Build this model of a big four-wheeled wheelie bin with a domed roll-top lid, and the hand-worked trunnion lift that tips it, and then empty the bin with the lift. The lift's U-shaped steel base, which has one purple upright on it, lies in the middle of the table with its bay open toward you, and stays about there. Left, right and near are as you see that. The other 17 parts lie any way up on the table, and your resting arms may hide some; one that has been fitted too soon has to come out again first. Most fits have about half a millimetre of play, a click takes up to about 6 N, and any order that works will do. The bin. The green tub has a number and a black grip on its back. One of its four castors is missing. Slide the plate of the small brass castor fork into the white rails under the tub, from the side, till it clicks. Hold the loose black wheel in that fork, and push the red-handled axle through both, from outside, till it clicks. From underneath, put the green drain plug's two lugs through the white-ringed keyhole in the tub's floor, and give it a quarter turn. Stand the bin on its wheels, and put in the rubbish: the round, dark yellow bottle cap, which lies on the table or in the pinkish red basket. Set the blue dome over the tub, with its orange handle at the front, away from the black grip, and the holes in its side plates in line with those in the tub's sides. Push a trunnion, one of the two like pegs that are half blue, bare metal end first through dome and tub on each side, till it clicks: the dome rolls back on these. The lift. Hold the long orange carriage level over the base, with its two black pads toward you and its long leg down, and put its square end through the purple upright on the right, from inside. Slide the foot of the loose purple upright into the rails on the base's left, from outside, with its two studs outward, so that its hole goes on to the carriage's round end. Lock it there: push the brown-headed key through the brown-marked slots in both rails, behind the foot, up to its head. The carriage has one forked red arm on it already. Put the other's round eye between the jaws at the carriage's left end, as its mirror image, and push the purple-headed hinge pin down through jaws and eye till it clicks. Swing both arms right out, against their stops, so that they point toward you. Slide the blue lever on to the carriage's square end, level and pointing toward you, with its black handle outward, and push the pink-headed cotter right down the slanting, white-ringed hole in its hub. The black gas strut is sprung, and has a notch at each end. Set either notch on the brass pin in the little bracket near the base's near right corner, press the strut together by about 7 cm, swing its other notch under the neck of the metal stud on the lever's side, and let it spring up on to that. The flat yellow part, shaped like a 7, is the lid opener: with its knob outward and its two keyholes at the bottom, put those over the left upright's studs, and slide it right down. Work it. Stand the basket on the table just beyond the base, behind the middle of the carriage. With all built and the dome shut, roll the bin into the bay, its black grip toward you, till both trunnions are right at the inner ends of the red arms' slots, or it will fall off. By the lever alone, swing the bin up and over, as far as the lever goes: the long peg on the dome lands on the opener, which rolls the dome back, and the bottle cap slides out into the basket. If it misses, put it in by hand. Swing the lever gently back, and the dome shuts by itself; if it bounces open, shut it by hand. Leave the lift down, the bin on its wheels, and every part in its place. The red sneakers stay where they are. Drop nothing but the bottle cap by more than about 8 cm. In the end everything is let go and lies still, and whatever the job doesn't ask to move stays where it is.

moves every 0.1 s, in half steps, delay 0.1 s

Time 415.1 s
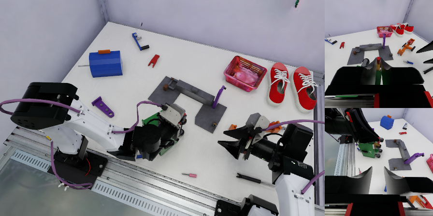C559 R549661321420517557558498581038 L521661343563502578578501437012

L499514498
L497506499
hold
hold
hold
